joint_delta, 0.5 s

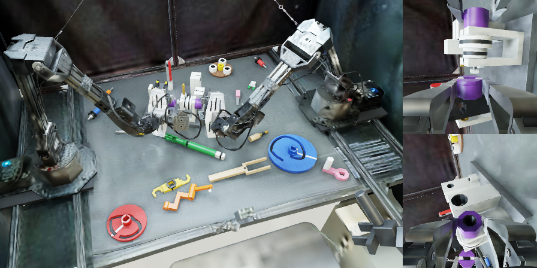R joints 15 35 6 -69 84 -125, 87 -10 90, 94 10 -33, -34 18 -92, 34. L joints -12 6 51 103 56 -62, 101 89 111, 69 -63 -36, -35 15 -92, 29. Camera -712 228 864, 64 -19 -74, -29 -96 0

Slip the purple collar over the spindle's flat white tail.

R500500500500500500493 L537538500553493469471
